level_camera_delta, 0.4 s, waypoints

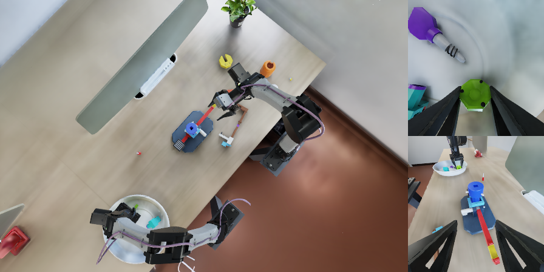R 46 1034 207, -75 43 -50, -56 -1 83, 63. L -335 1144 -237, -6 100 -7, -80 0 59, 44. Camera 1176, 0 100 10, 100 0 0

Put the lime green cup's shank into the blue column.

R500500500500500500499 L503468510498505502456
